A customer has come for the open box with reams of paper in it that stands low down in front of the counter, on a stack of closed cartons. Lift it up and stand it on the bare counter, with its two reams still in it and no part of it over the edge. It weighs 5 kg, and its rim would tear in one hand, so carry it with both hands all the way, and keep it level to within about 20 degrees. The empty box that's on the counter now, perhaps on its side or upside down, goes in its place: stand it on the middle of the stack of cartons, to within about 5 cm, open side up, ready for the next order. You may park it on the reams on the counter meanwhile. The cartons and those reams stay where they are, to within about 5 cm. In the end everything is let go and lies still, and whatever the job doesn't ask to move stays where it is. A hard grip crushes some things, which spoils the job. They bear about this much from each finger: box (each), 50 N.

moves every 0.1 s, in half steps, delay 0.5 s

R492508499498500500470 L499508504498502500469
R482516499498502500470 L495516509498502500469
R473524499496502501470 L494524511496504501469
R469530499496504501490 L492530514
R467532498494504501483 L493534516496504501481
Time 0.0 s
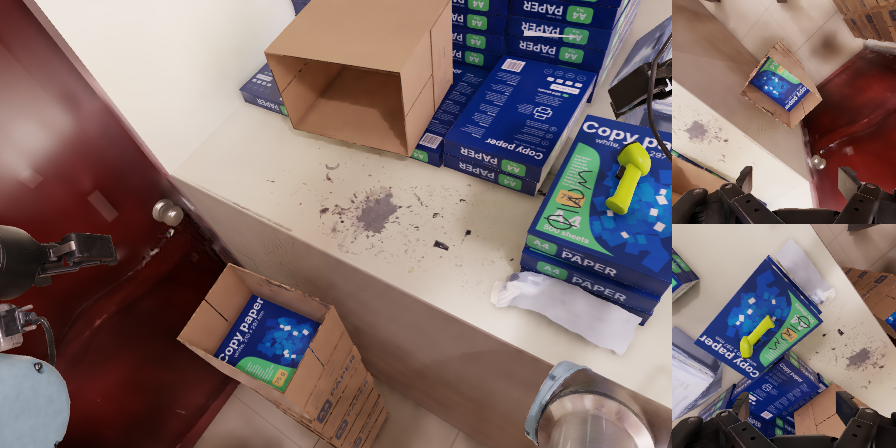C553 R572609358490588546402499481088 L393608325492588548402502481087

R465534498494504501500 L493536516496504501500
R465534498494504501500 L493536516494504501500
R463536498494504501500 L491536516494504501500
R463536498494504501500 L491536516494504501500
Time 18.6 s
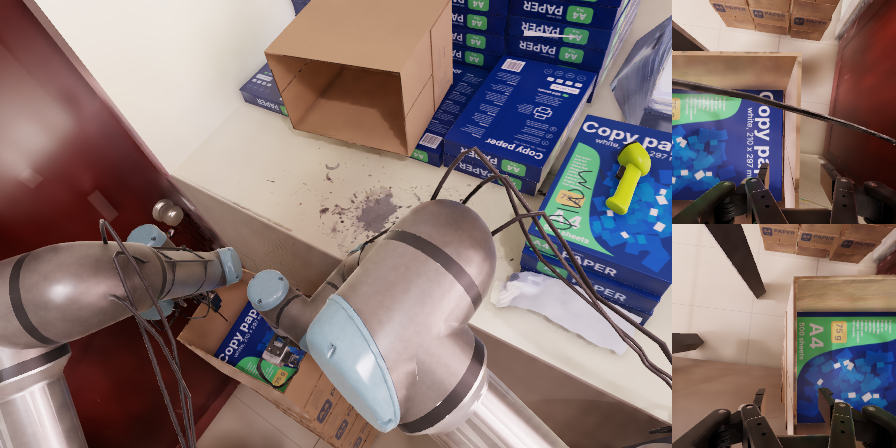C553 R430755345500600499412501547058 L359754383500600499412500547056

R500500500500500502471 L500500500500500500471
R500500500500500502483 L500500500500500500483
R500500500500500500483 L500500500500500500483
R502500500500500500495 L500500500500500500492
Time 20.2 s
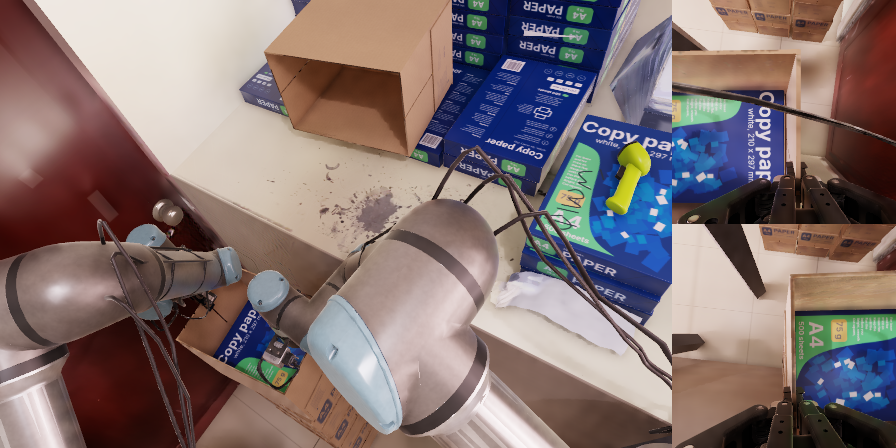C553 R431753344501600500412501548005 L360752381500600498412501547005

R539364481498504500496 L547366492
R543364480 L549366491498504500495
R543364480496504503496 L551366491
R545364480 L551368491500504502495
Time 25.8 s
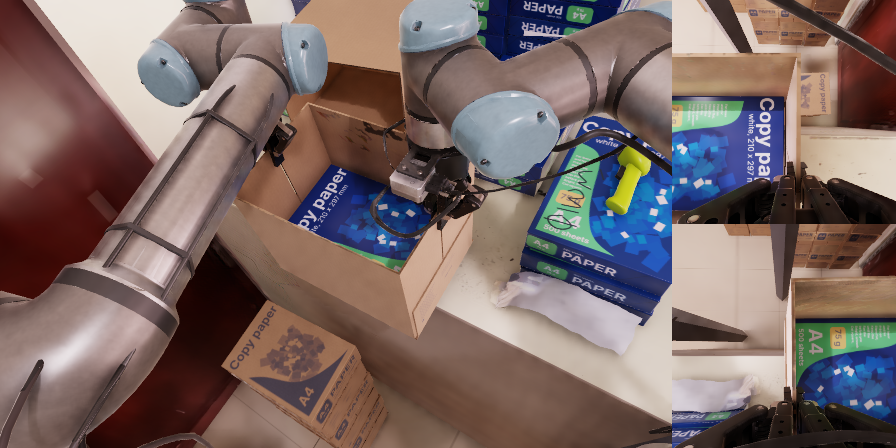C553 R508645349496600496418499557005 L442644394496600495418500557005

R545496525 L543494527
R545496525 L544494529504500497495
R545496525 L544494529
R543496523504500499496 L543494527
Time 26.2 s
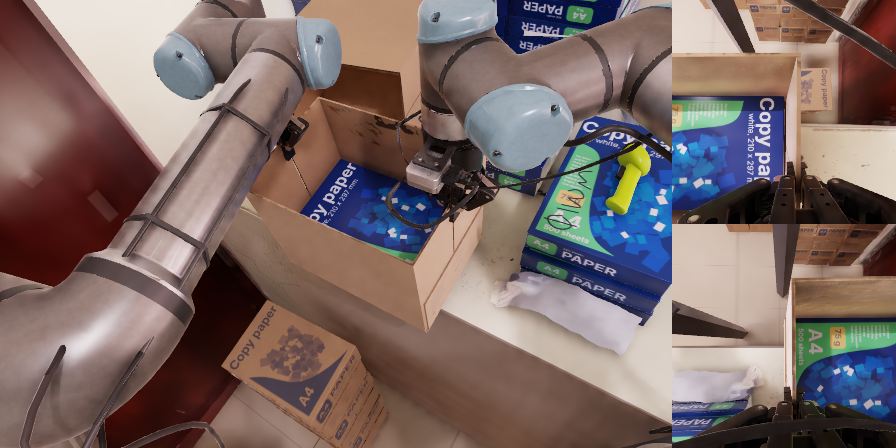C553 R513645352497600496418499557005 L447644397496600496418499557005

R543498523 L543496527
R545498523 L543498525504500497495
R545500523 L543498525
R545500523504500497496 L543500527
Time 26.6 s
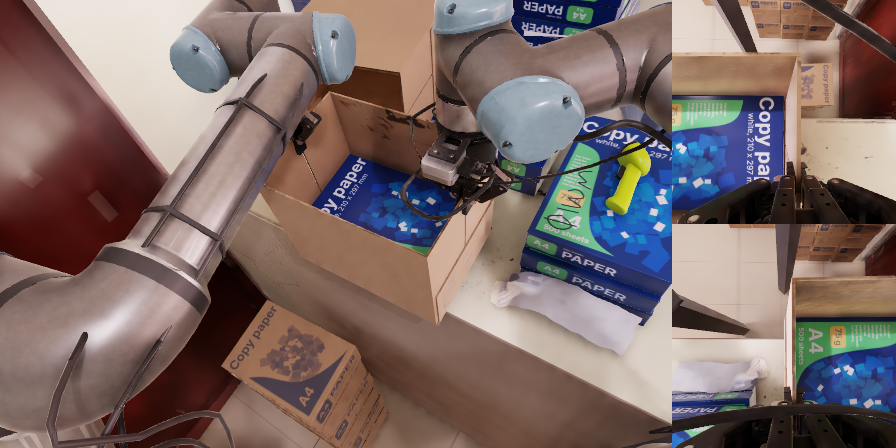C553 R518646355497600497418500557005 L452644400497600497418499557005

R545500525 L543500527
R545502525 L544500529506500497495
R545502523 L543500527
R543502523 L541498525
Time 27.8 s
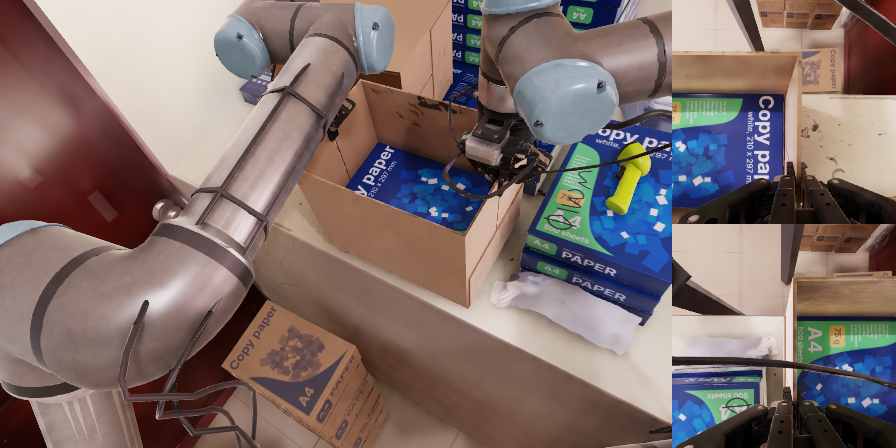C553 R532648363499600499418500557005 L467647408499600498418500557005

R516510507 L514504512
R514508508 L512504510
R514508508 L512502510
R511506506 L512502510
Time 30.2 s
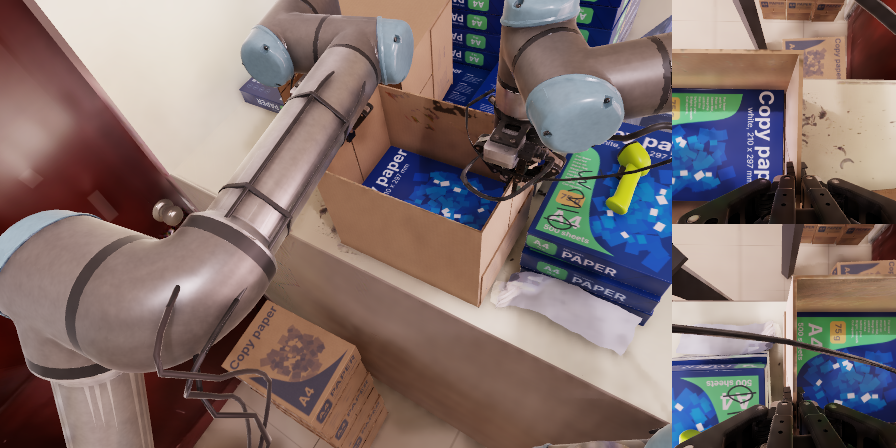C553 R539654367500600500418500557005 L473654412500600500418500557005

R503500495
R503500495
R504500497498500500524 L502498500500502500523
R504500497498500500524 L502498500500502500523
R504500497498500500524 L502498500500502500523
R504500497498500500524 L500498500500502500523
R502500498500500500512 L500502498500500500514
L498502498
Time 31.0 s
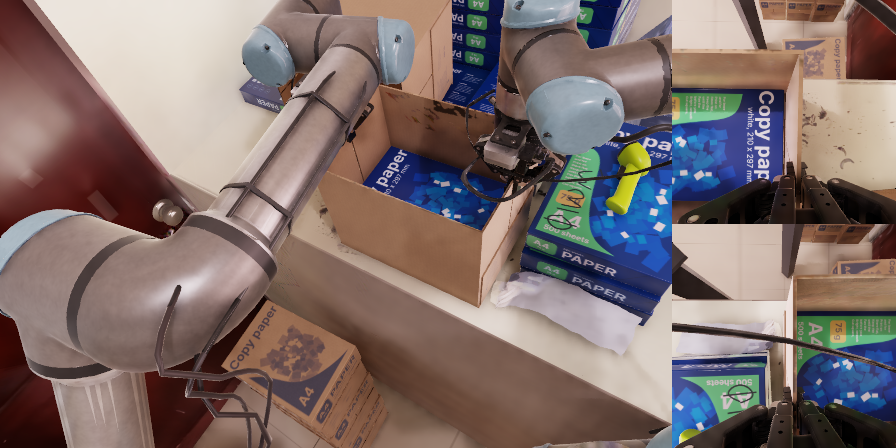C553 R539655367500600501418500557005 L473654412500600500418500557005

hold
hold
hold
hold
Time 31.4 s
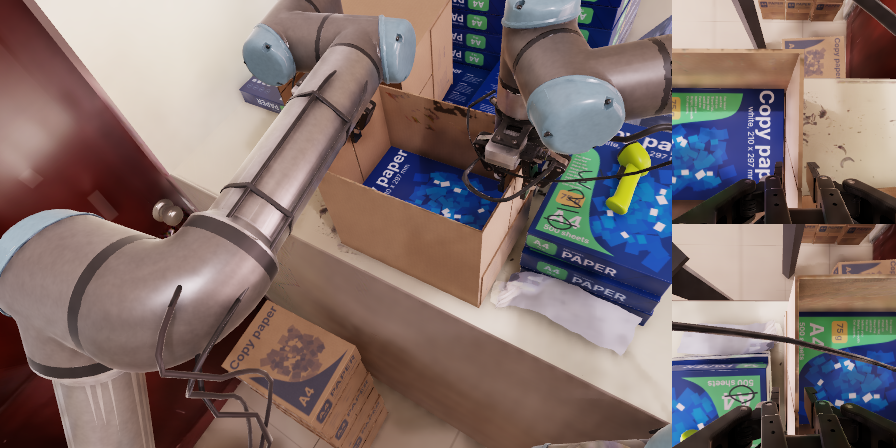C553 R539655367500600500418500557029 L474654413500600500418500557028

hold
hold
R498498502 L500498502
L500498502
R500480500 L500474502500500498500
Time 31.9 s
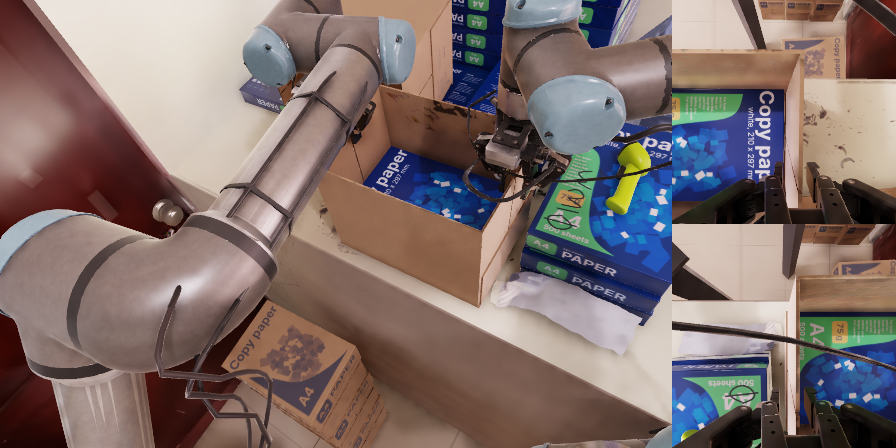C553 R539655366500600500418500557029 L474654412500600500418500557028

R500464500 L500452502501500496500
R502436500 L506430509501494482500
R504414497 L511414514502490467500
R504416497 L511426516504488463500
R504422497 L509444517504488463500
R504432497 L509462517502488465500
R504440497 L507476515503490469500
R504448499 L504486513501492471500
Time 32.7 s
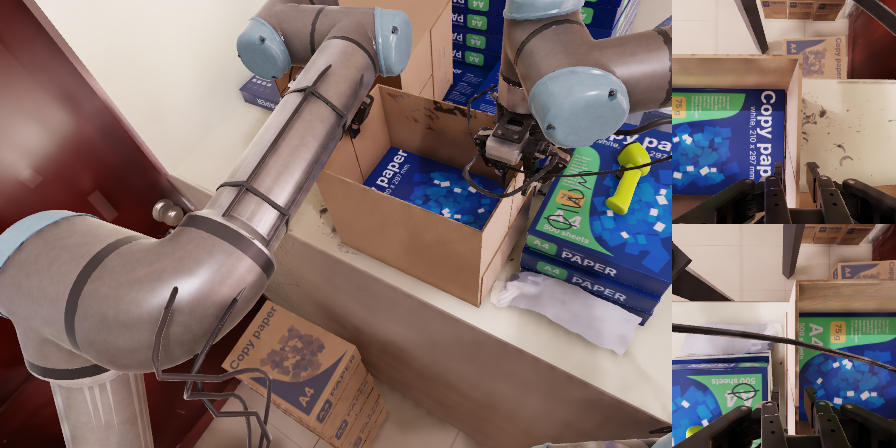C553 R539651366500600500418500557029 L474649413502600500418502557028

R502450500 L503490516501492471500
R502450500 L499492518501492471500
R502450500 L500492520503490469500
R504450499 L498494523503490469500
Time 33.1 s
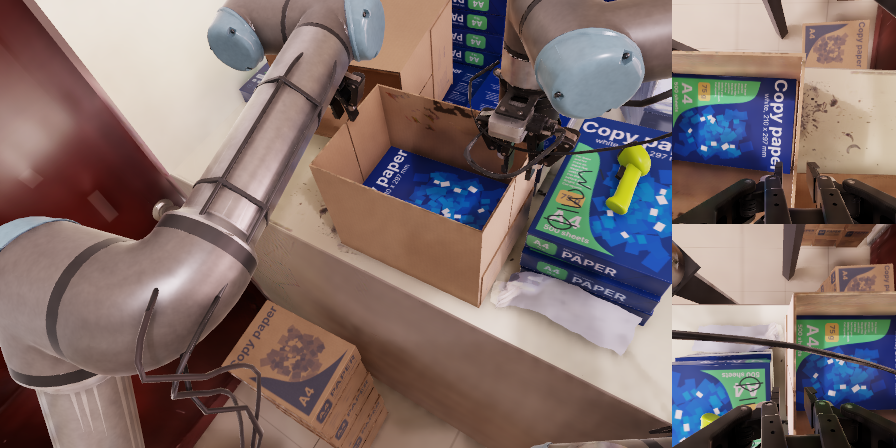C553 R540642366500600500418500557029 L475642415518598502416514552028

R504450497500500500529 L495494529502488465500
R504452497500500500529 L492492534504488463500
R504454497500500500529 L488492539503488461500
R502462500500500500528 L487496543506486462500
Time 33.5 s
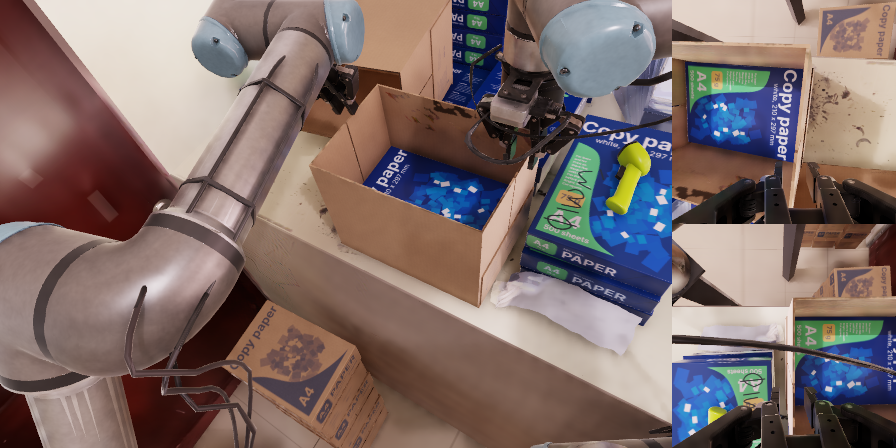C553 R540636366500600500418500557029 L475640417529596503416524549028

R502468500500500500515 L488498545506484464500
R502476500 L486498545506482464500
R502482500 L488498539505484471500
R502488500 L489500541505480473529
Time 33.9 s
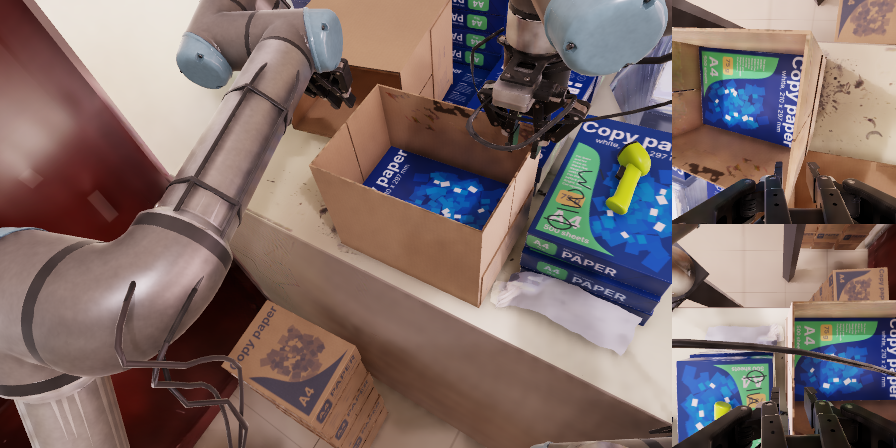C553 R540630366500600500418500557036 L475639420543590506418535546028

R500492500 L489502543508478476529
R500496500 L490504546508474476529
L493506540509478480529
L493506540507474481517
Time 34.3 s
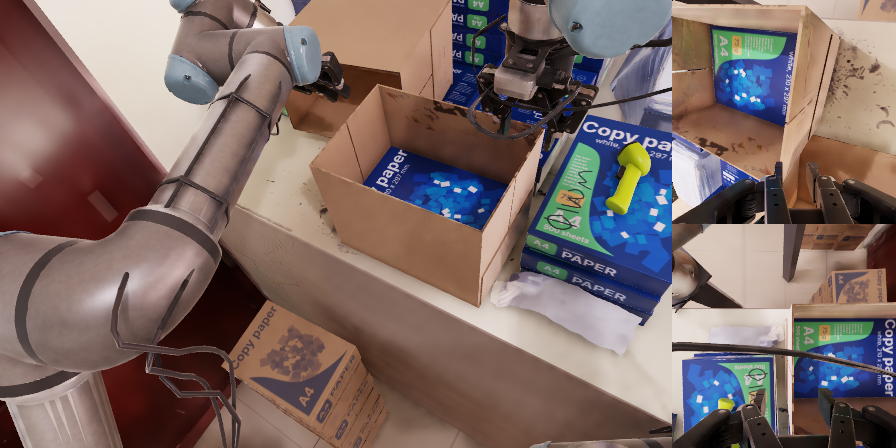C553 R540626366500600500418500557058 L473638425555582512422547542028

L493506542507470481500
L493506544507466481500
L490506546506462479500
L488504547506460477500
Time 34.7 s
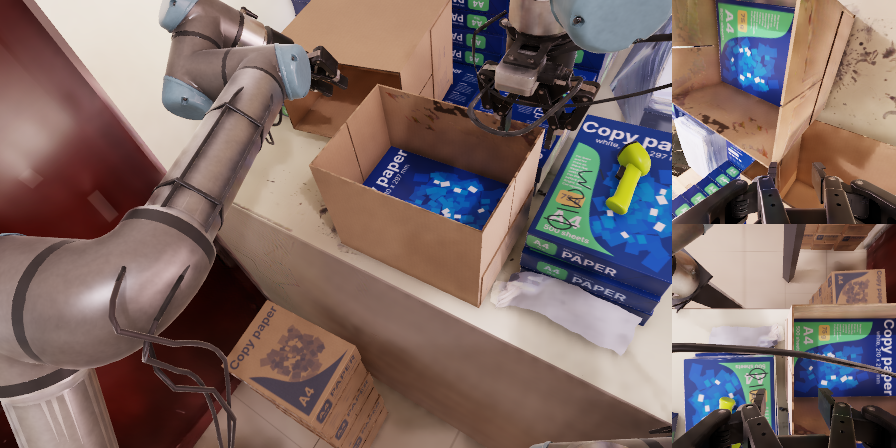C553 R540625366500600500418500557058 L472637430563576520424554536047

L488504545504462479500
L485500543502462475500
L483496542499462474500
L482496538497464474500
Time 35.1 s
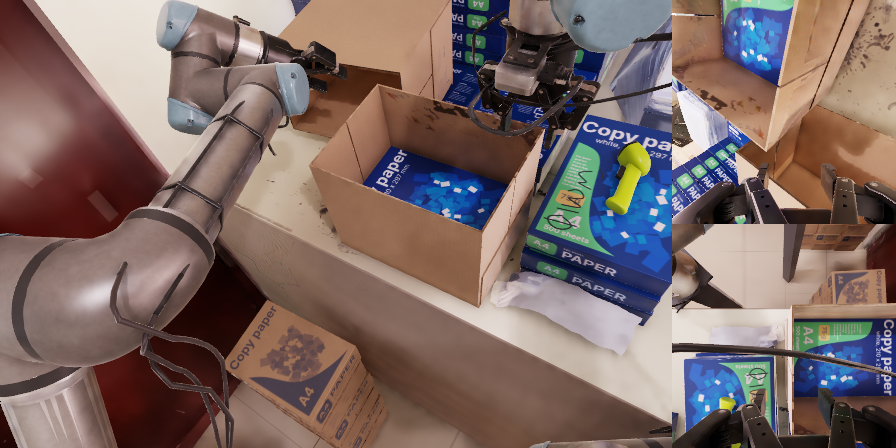C553 R540625366500600500418500557058 L471637436566569530424559529057

L478492536497466472500
L476492537495466470500
L476490535495470470500
L473490533494470467500
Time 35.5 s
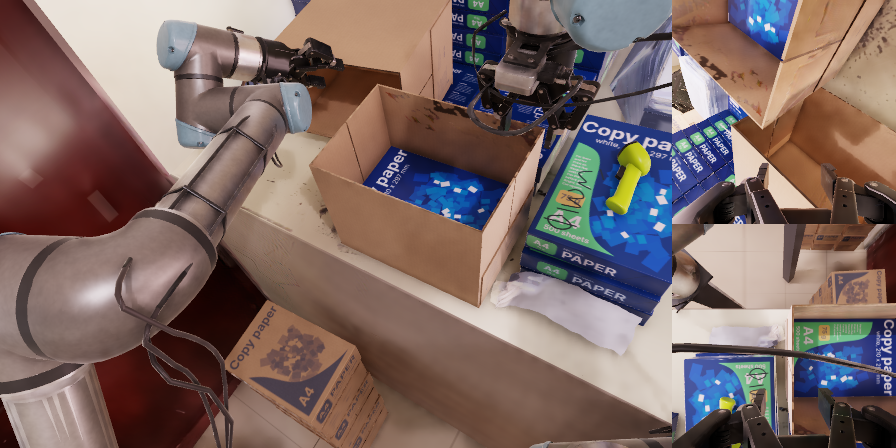C553 R540625366500600500418500557058 L470637441566562542427565518057

L471490533492472465500
L473490529492476465500
L470492528493482461500
L470492526493486461500
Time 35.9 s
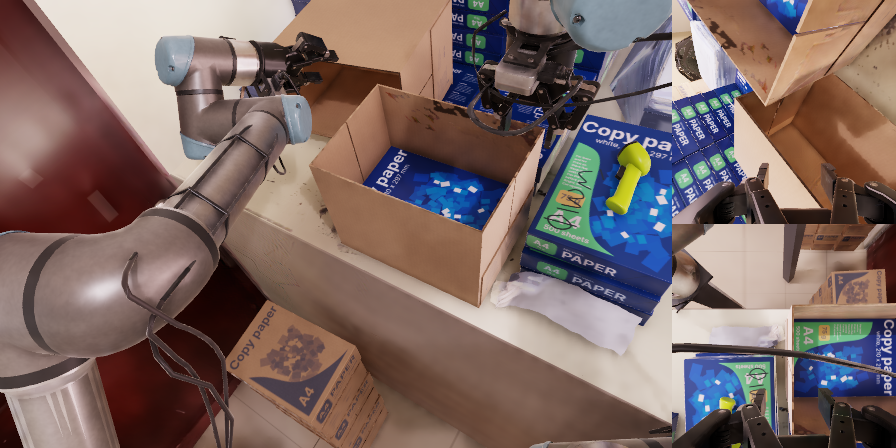C553 R540625366500600500418500557058 L467635446566555551433574507057

L470492524495490458500
L476496516496494468500
L480504514496502468500
L481510509498508468500
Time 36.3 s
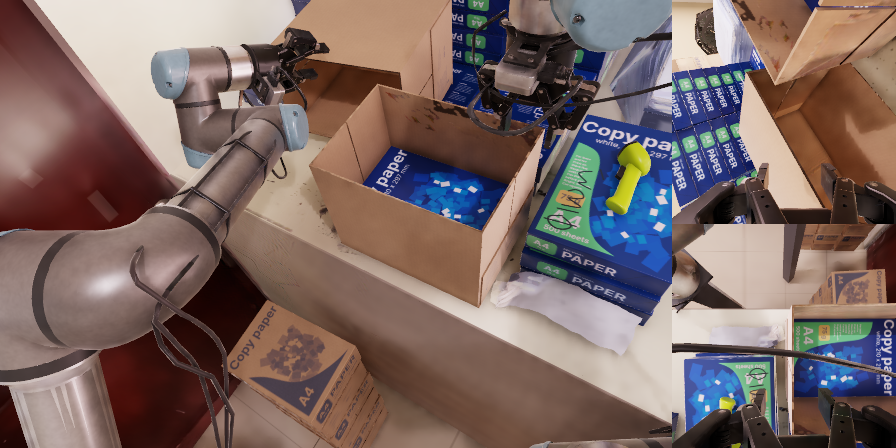C553 R540625366500600500418500557058 L464634450567547558444583497057

L483514509500512467500
L487514506501510473500
L489516506502510475500
L493518505504508477500
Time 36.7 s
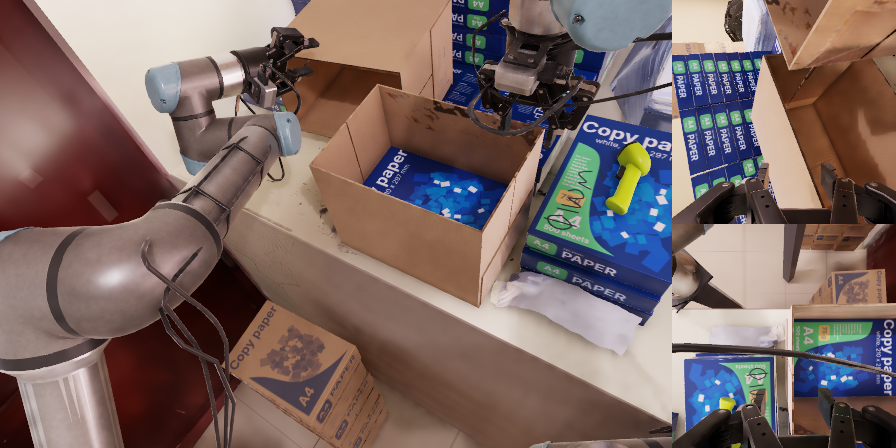C553 R540625366500600500418500557058 L460632452571537560458591493057

L495518505504506477500
L497518505504504477500
L499518504504504479500
L499518504503504481500
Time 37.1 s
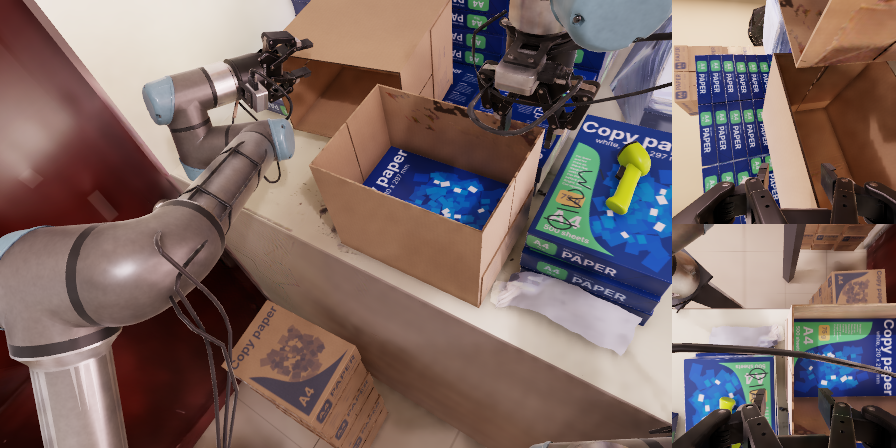C553 R540625366500600500418500557058 L458633453577528557470595494057

L499516504503504485500
L499514504502502487500
L501512504502500487500
L501512506502498489500
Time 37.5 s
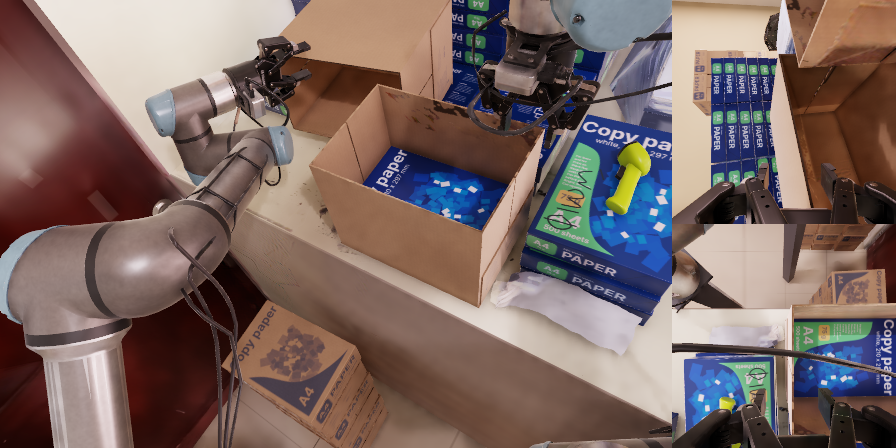C553 R540625366500600500418500557058 L457635454581519556479598496057

L501510506502496489500
L501510506502496489500
L501510506500496490500
L503510506501496492500
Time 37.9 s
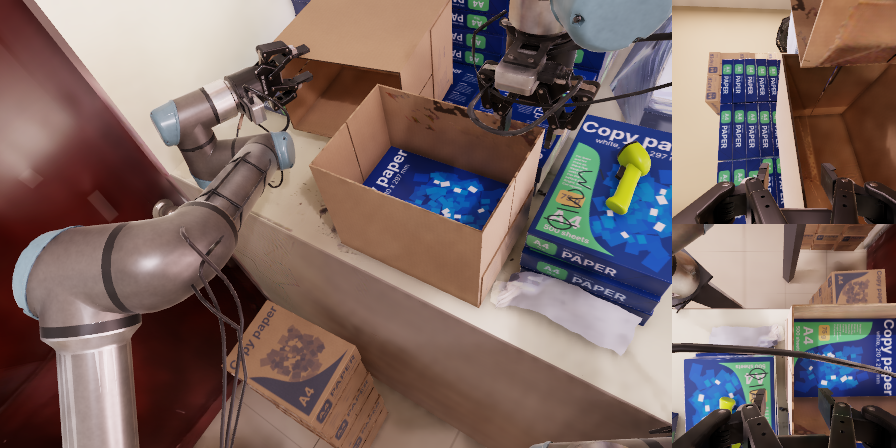C553 R540625366500600500418500557058 L457636455583513555486599498057

L505510505501496492500
L505510505501496492500
L505510505503496491500
L505510505503496491500
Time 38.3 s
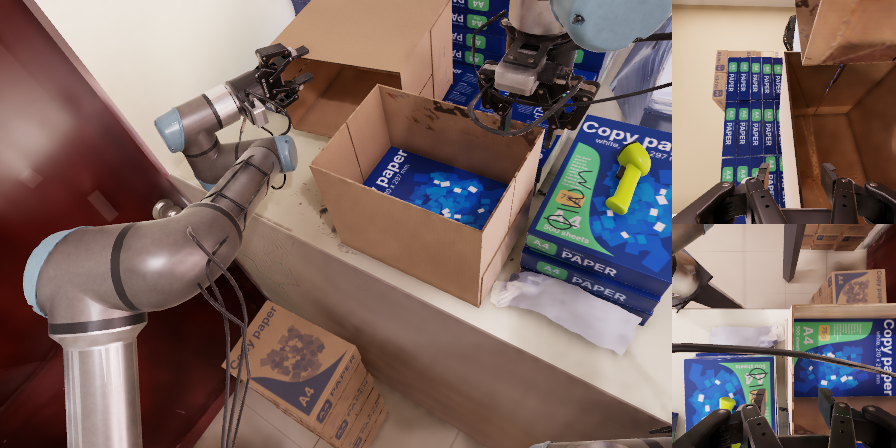C553 R540625366500600500418500557058 L457637455582508556491600499057

L505510505502496489500
L505510505500498490500
L505510505501498494500
L505508503
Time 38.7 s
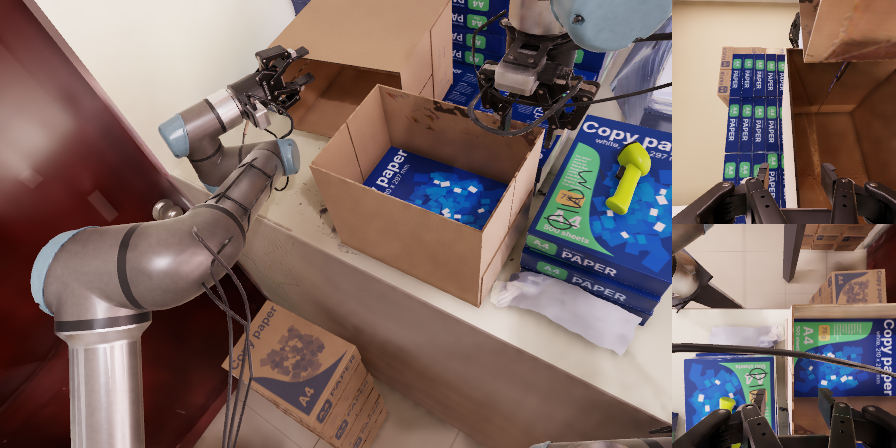C553 R540625366500600500418500557058 L457638456582505558494600499057

L505506503
L504506501
L504504501
L504504501
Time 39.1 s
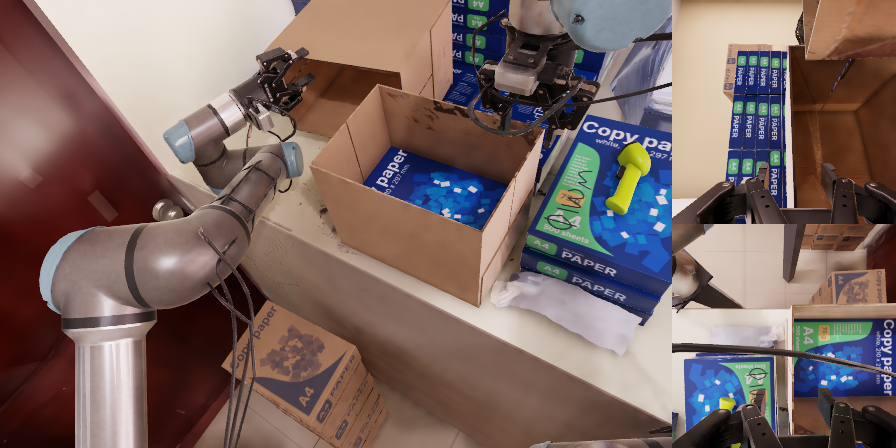C553 R540625366500600500418500557058 L457639456581501559498600500057

L502504500
L502502500
hold
hold
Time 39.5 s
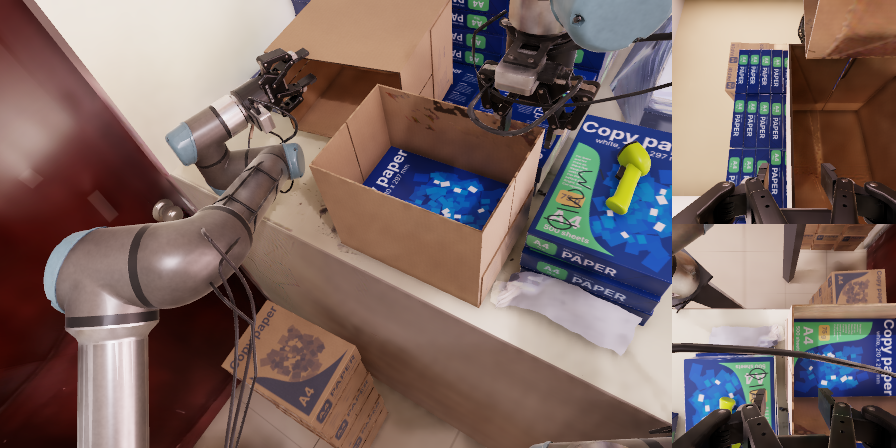C553 R540625366500600500418500557058 L457639456581500559500600500057

hold
L503498508
L509496515
L512494522
L515492526
L515492526
L513492526
L509494519500502500500
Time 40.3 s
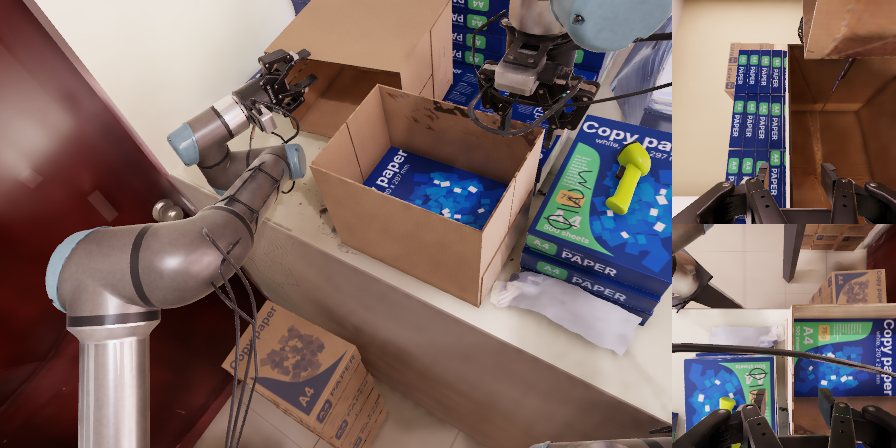C553 R540625366500600500418500557058 L458640457581500559500600500057

L509496519
L509496517
L509498515
L509498515
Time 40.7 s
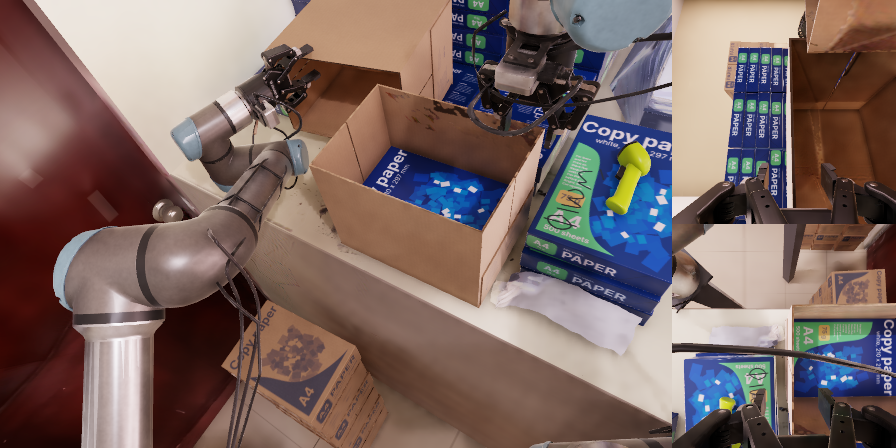C553 R540625366500600500418500557058 L459639459581500559500600500057

L509498515
L508498513
L506498513
L506498511
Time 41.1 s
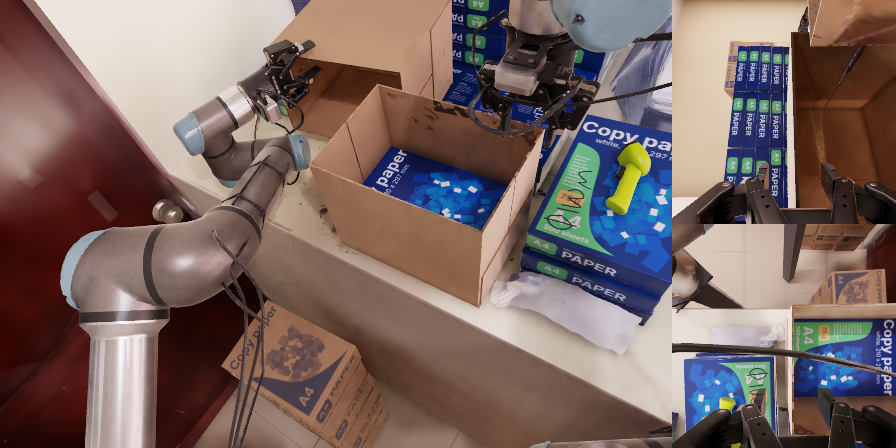C553 R540625366500600500418500557058 L461638462581501559499600500057

L506500511
L506500509
L504500510
L503498508
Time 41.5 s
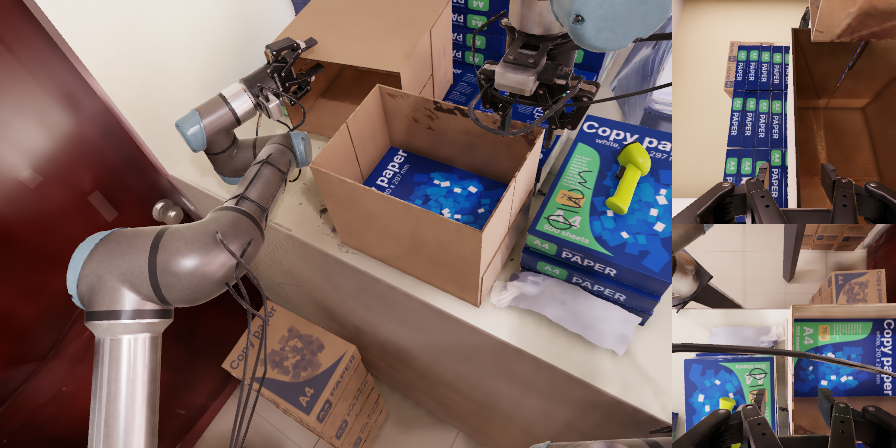C553 R540625366500600500418500557058 L462638464581501558499600500057

L503498508
L503498508
L503498508
L503500508
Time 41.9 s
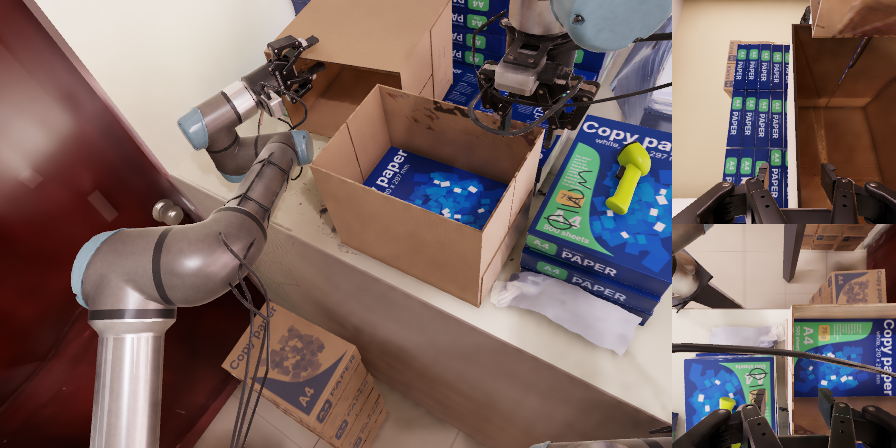C553 R540625366500600500418500557058 L462638465581501558499600500057

L503500508
L503500508
L503498508500500498460
L503498508500500498460
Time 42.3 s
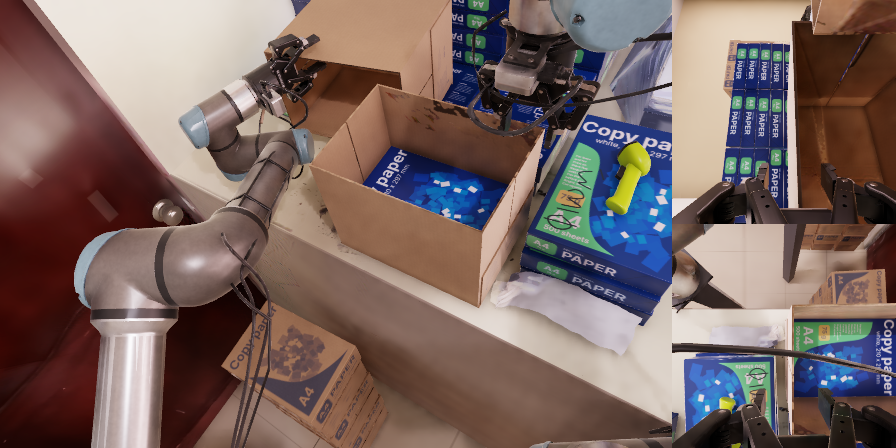C553 R540625366500600500418500557058 L463638466581501558499600500057

L503498506500500500460
L503498504
L500498502500500500460
L500500500500500500471
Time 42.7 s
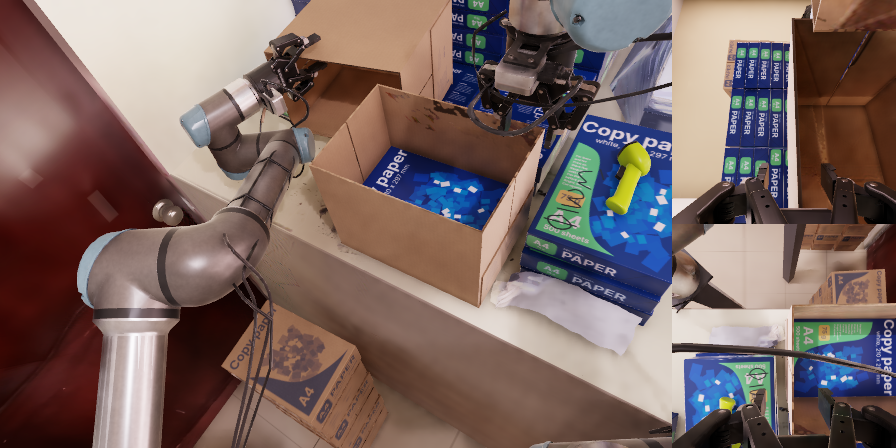C553 R540625366500600500418500557058 L463638467581500558499600500057

L500498500500500500483
L500500500500500500483
L500500500500500500491
L500500500500500500495
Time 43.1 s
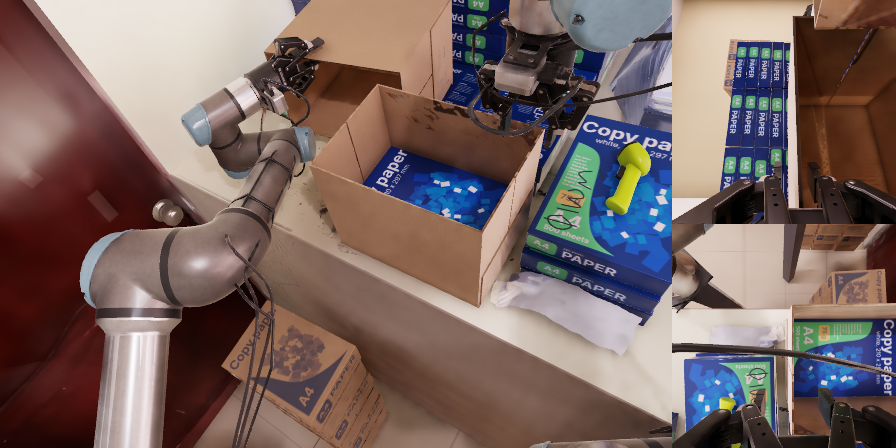C553 R540625366500600500418500557058 L464638467581500558500600500023

L500500500500500500495
L492482503500496500495
L487466504500494502495
L457430512501484508495
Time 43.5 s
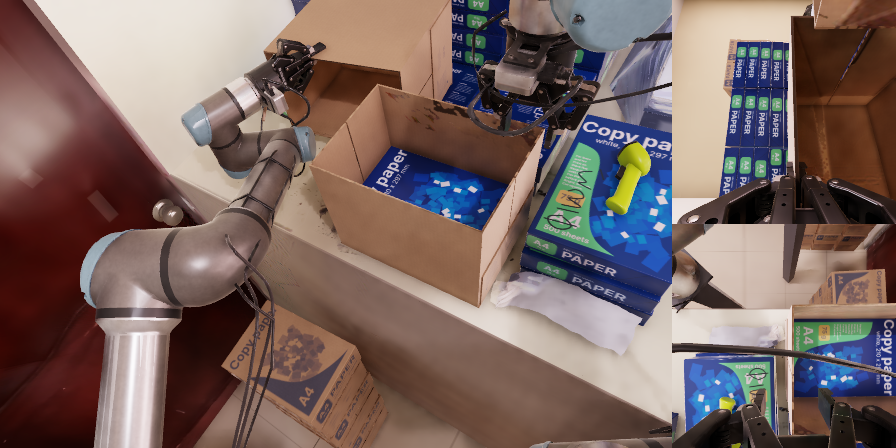C553 R540625366500600500418500557058 L464638467581500558500600500005

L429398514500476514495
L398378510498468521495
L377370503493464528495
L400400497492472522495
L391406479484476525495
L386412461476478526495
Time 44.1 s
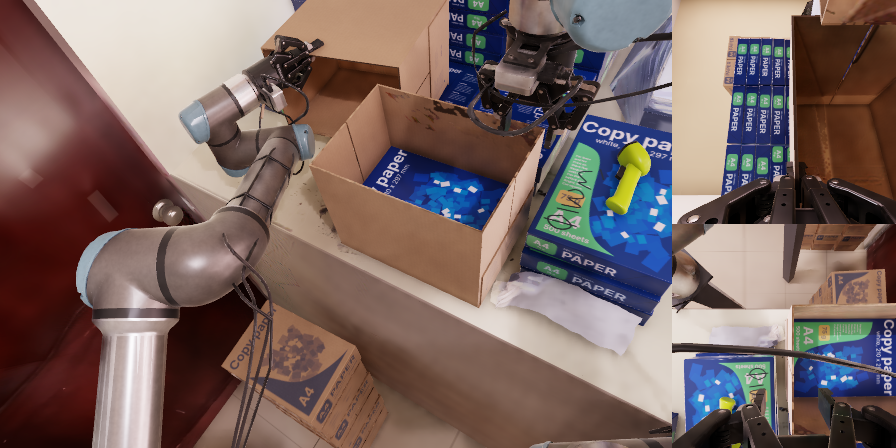C553 R540625366500600500418500557058 L462635468579501561499600500005

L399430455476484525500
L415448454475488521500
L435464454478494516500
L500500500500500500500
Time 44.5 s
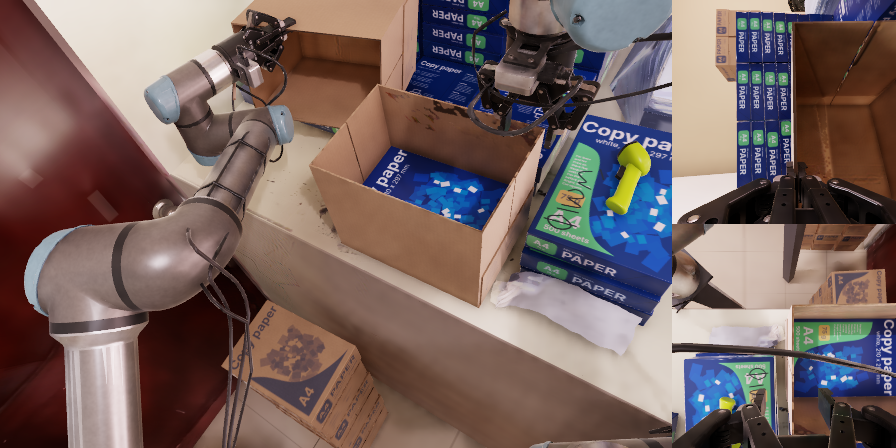C553 R540625366500600500418500557058 L450621469570510570490599496004

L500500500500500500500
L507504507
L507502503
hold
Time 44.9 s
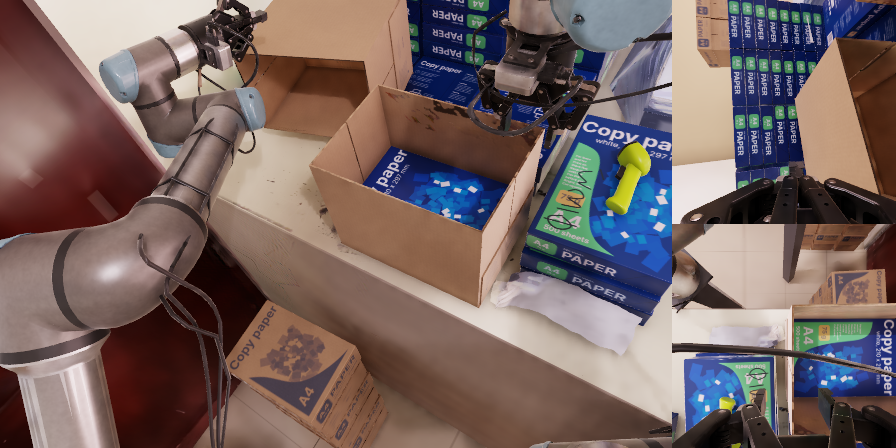C553 R540625366500600500418500557058 L438612465564523574480597486000

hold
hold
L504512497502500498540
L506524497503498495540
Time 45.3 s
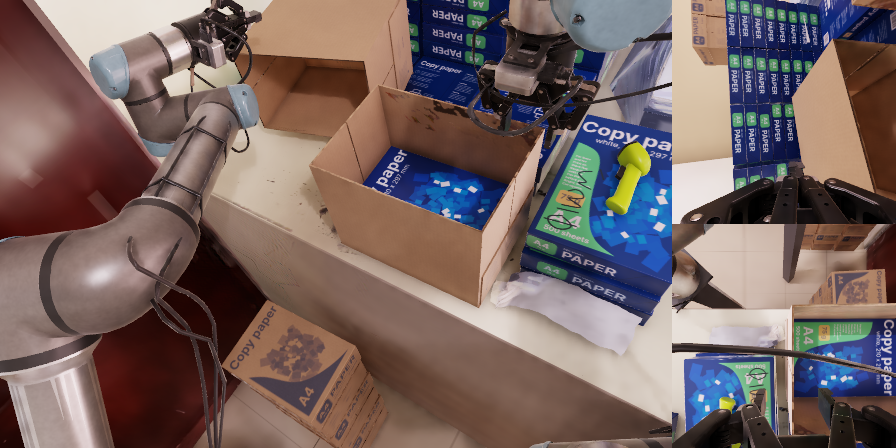C553 R540625366500600500418500557058 L437612464563525574480597485000

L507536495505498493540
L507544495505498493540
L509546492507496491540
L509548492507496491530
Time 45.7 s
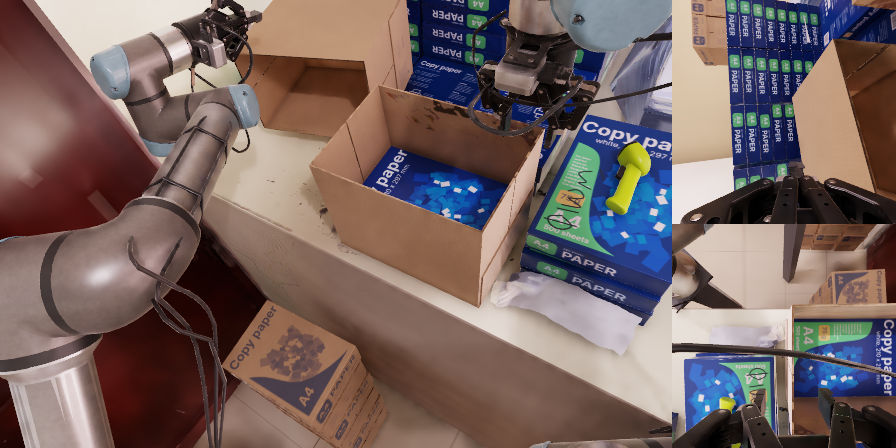C553 R540625366500600500418500557058 L437612464563525574480597485000

L509548492507496491517
L509550492507496491517
L509550492507496491509
L509550492507496491500
